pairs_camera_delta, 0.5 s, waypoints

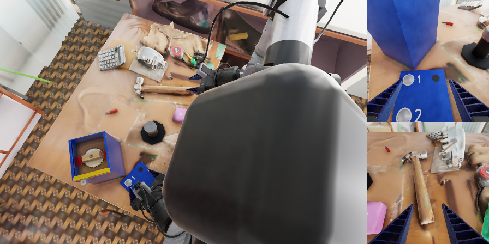R 25 -169 924, -83 -3 56, 25 -91 33, 55. L -170 220 799, -63 -45 64, 71 -67 23, 89. Camera 889, 0 -32 -95

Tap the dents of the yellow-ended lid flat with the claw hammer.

R: position x=-60 y=-2 z=-1 rotation rx=+0.9 ry=-3.0 rz=-5.0 grip=-1 | L: position x=-24 y=-5 z=+16 rotation rx=-0.8 ry=-0.3 rz=-2.7 grip=+1
